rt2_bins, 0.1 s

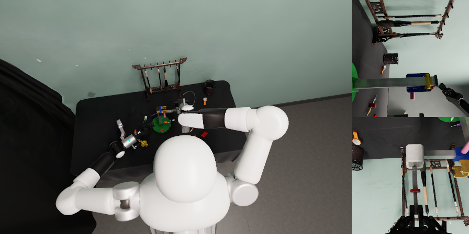R 521 -41 309, 72 7 -69, -6 100 4, 6. L 435 147 195, 55 -83 -1, 0 -2 100, 21. Camera -40 21 1267, 43 -2 -90, -10 -99 -2

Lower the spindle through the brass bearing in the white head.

0 128 128 125 128 128 128 255 128 128 128 128 128 128 178
